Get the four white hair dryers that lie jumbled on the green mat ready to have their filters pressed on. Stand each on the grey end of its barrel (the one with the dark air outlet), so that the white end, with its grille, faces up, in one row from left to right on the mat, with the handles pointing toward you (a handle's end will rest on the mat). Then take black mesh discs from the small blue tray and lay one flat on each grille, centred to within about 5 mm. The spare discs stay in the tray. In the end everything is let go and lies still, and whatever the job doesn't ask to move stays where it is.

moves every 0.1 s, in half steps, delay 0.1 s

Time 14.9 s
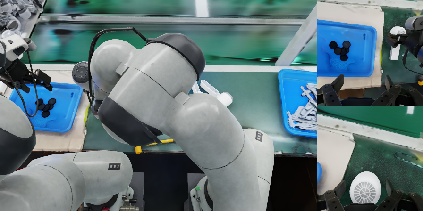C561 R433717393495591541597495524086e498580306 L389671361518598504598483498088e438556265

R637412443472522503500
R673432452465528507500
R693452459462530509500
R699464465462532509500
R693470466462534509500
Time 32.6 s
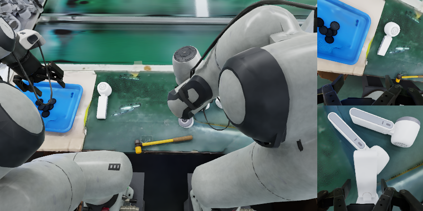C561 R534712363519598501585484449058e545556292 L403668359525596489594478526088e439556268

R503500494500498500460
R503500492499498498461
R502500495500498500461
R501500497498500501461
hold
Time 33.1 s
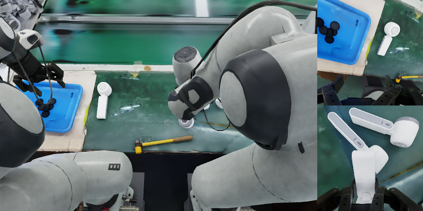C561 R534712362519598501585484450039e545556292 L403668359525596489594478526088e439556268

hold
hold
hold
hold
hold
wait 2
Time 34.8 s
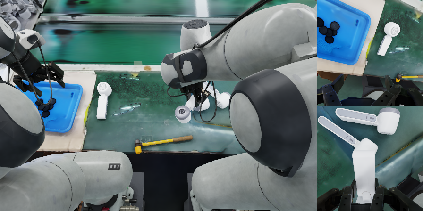C561 R531696361507597478572480433034e547555285 L403668359525596489594478526088e439556268

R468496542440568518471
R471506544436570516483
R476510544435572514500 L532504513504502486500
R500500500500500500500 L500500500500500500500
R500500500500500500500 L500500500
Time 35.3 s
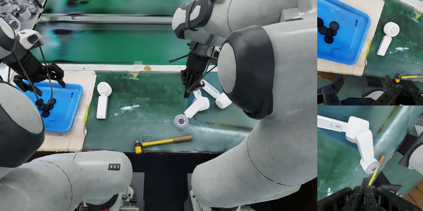C561 R524689364476583449547464419000e547558301 L403668359526596489594478525088e439556268

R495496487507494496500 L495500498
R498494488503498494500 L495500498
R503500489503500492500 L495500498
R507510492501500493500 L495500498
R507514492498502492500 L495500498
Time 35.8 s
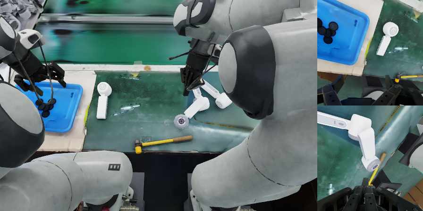C561 R523687364475583450549467419000e547558301 L403668359526596489594478525088e439556269

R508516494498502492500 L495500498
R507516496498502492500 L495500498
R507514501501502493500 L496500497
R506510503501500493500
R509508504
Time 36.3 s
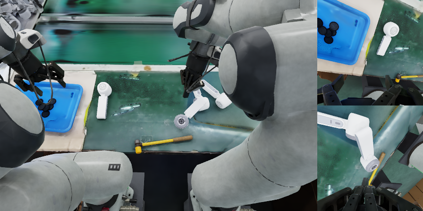C561 R523688363476583450548466419000e547558301 L403668359525596489594478525088e439556269

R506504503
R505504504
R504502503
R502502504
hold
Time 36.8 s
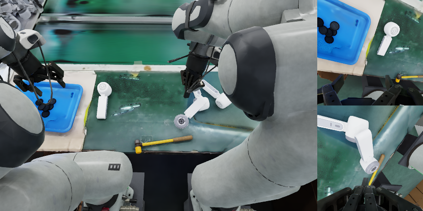C561 R524689363478584450547465419000e547558301 L403668359525596489594478526088e439556268

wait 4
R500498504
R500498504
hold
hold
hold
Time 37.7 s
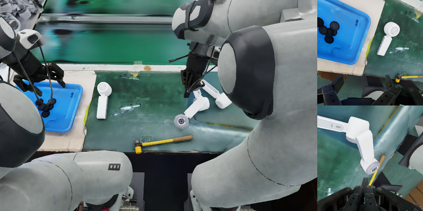C561 R524689363478584450547465419000e547558301 L403668359525596489594478526088e439556269

hold
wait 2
R498502492506486503540
R496504484512472505540
R493510474522454507540
R489514465530442509540
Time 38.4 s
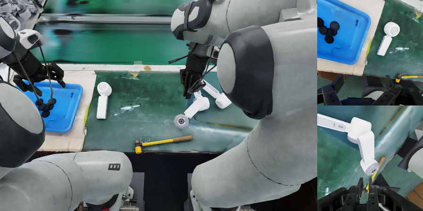C561 R524690363481585450554467423022e546558301 L403668359525596489594479526088e439556269

R487514455537432510540
R487510446541426513540
R492506441543424513530
R494504437543422513517
R498502440541426513500
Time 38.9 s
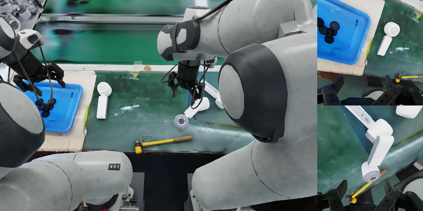C561 R522694359495593463585484449082e545556292 L403668359525596489594479526088e439556269

R499504442538430512500
R501502450535442511500
R502502456530450509500
R506500468522468507500
R506496477514482504500
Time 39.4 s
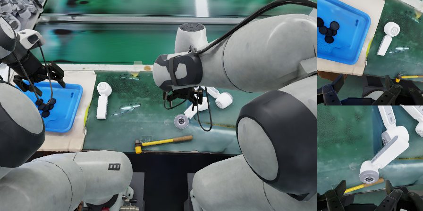C561 R520696353500598480599497484084e548554278 L403668359525596489594479526088e439556269

R507496483510492502500
R507496487507494501500
R505498488507496501500
R505498488505496502500
R505496488505498502500
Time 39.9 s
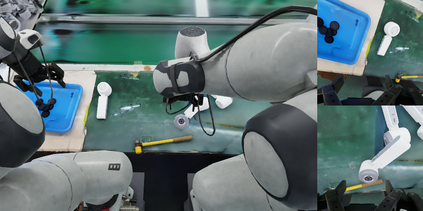C561 R520696352500599483599498489084e549554274 L403668359525596489594478526088e439556269

R506494490
R503494494
R502496499
hold
R502502504
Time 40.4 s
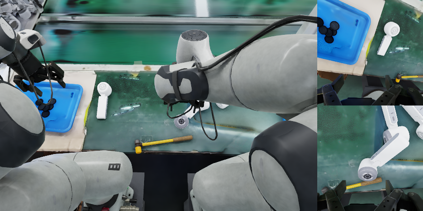C561 R521695350500599486600499490084e550555270 L403668359525596489594478526088e439556269

R502504504
R500504504
R499504503
R496504502
R496504502
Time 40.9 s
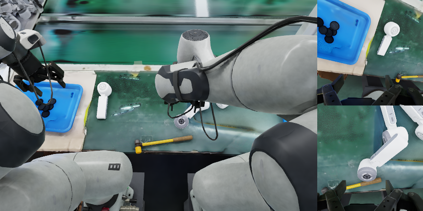C561 R521695350500599486599499490084e550555270 L403668359525596489594478526088e439556269

R496504502
R496504502
R497526499
R495546496
R495570491
R496586484
R494588480
R494584480498500501500
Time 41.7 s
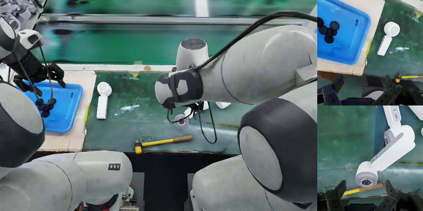C561 R521704350500599486600499490084e547554278 L403668359525596489594478526088e439556268

R493568483
R493556486
R493534490
R494516492
R493504495
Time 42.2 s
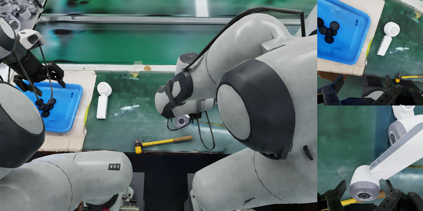C561 R521716347500599485600498491084e543556290 L403668359525596489594478526088e439556268

R492498497
R492496497
R492496497
R492496497
R494496497
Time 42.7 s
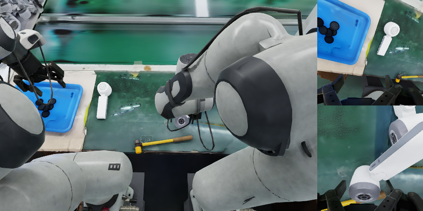C561 R521716347500599485600499490084e543556291 L403668359525596489594478526088e439556268

R496496497
R499496498
hold
R502496499
R502496499
R502496499
R502496499
hold
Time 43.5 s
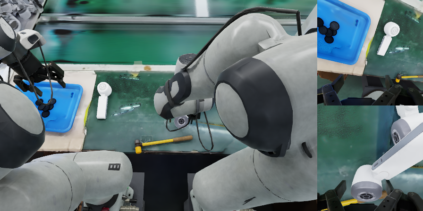C561 R520716347499599486600499490084e543556291 L403668359525596489594478526088e439556268

R503498496
R503500496
hold
hold
hold
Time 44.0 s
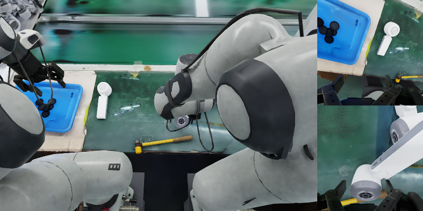C561 R520716347499599486600499490084e543556290 L403668359525596489594478526088e439556268

hold
hold
R500500500498498501460
R500500500498498501460
R500500500498498501460
R500500500500500500460
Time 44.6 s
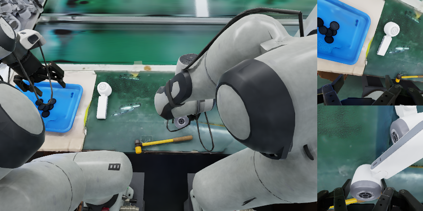C561 R521716347499599486600499491063e543556290 L403668359525596489594478526088e439556268

R499500498500500500460
R499500498500500500460
R499500498500500500460
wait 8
R498478501
R498456501
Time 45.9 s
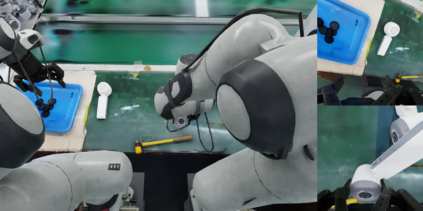C561 R521716347499599486600499491061e544556289 L403668359525596489594478526088e439556268

R491426516497502515490 L525500514513512486500
R481404533494504528490 L551498528527522474500
R467396562489504551490 L592498546547536457500
R458400583483506566490 L619496559561546443500
R455410598481508576490 L641494566569554434500
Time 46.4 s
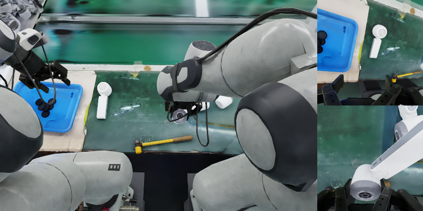C561 R516703349482596480598516489061e548554281 L410668363536593498593464509088e438556267

R458422608477508577490 L648494571575558431500
R460436614475508577490 L650492575576560430500
R464450616473506573490 L647494578576560430500
R470460620470506572490 L635500576569558434500
R490492593478504548490 L586510561547542457500
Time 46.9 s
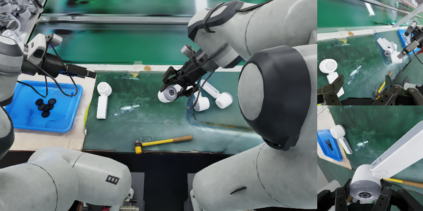C561 R504681363432568472573565479061e550556291 L440664374578561517560437451088e431557270

R492496592478504548490 L570522569545542465500
R500510565482502530490 L541520564533530481500
R493490572479502542490 L560520575545540470500
R487474583477504555490 L582522583556548461500
R485464592474506563490 L599526586563554453500
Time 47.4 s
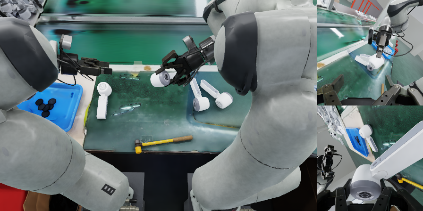C561 R497672375413538468547583470061e548563312 L458660381595529511526445420088e438558299

R489474594474504563490 L606544586563556453500
R494494582476502553490 L589554575553550459500
R494506571479500545490 L568546566544542463500
R503520548484498526490 L533530550527526474500
R510526531489498513490 L506514537515514485500
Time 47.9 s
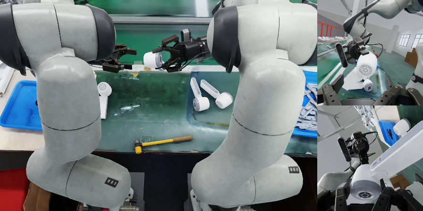C561 R491661388405498470511590459061e549574330 L478663391599502485486477404088e451574333

R515528519492498502490 L491506525508504494500
R518524513493498499490 L486502521504500495500
R519524510492498497490 L490504515
R518526509492500497490 L493506513
R517526507492498497490 L498510513
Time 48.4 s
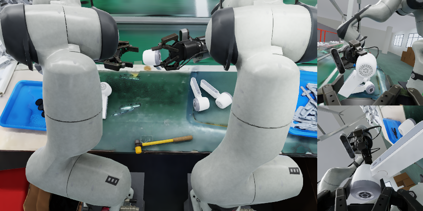C561 R491661391405493470507590458061e550579334 L478663394598498481481482403088e451580338

R514524504492498497490 L498512510
R507518501494496497490 L499514507
R503510496496496497490 L500512504
R499502494 L501506502
R498496492
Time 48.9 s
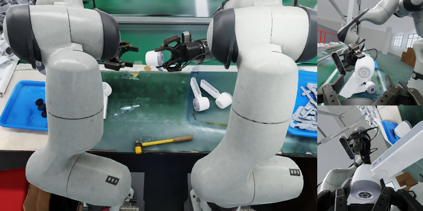C561 R493665392405492470507589454061e551581337 L478664395598498481481482403088e451581340

R499496494 L500496500
R500496496 L500494500
R500496496 L501494497
R500496496 L501496497
R500496496 L501496497
R501496497 L501496497
R501496497 L501496497
R500498496 L501496497
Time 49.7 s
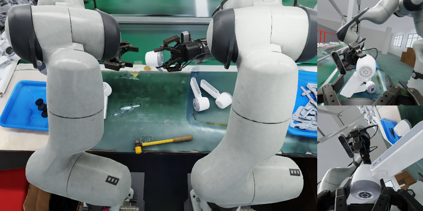C561 R493665391405493469508589455061e551581337 L478665396598498481481482403088e451582341

L501496497
L501496497
L501496497
L503496496
L503496496
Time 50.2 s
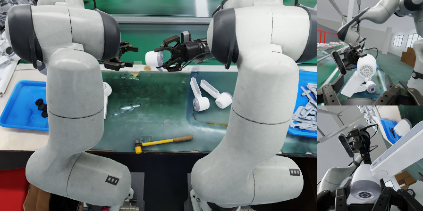C561 R493664391405493469508589455061e551581336 L478665396598498481481482403088e451582341

L503496496
L503498496
R497502504 L503500496
R497502504
R497502504
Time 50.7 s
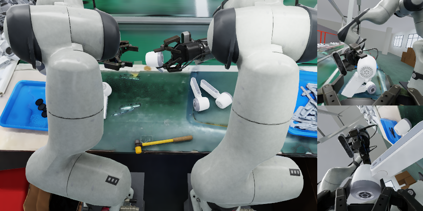C561 R493664391405493469508589455061e551580336 L478664396598497481481483403088e451581340

hold
hold
hold
hold
hold
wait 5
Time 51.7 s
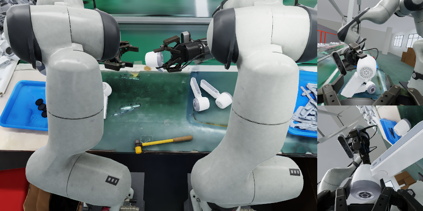C561 R493665391405494469509589455061e551580336 L478664395598498481481482403088e452581340

hold
L518498495
L536498490499500503500
L558498485
L572496482496500502500
L576494485
L571492490
L559492496500494496500
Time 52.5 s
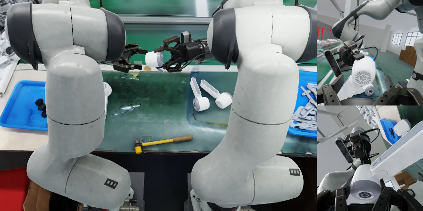C561 R493665391405494469509589455061e551580336 L488665392598501479479480404088e455578336

L547492500500494496500
L529494503500494496500
L515494508500494496500
L507494510500494496500
L506494511500494496500
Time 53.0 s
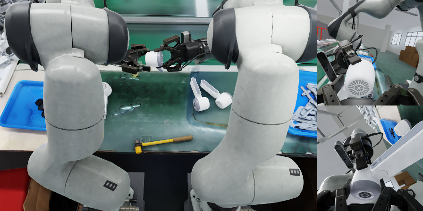C561 R493664391405494469509589455061e551580336 L495665390598500478479480404088e457576334

L507494512500494496500
L505494513500494496500
L505496509
L501496506
L499496503
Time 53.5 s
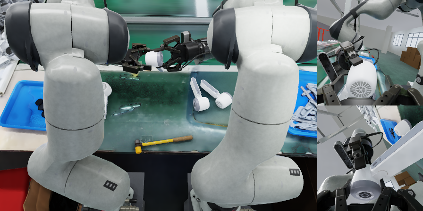C561 R493664391405494469509589455061e551580336 L496664391598499480481480404088e457576334

L497496504
L496498502
hold
hold
hold
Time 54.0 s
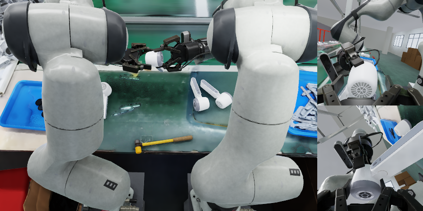C561 R493664391405494469509589455061e551580336 L496664392598498481481481404088e456575334

L502500499501500502460
L500500500501500502460
L500500500500500500460
L501500497500500500460
L501500493500502500460
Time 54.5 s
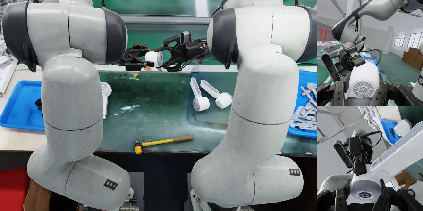C561 R493664391405493469508589455061e551580336 L495664393598499482482481403059e456575333

L501500493500502500460
L501500493500502500460
L501500493
L501500493
L501500493
L501500493
L501500493
L501500493
L501500493
L501500493
L501500493
L502500495
L502500495
L502500495
L502500495
L502500495
L502500495
L502500495
L502500495
R500502500502500499525 L502500495
R500502500502500499525 L502500495
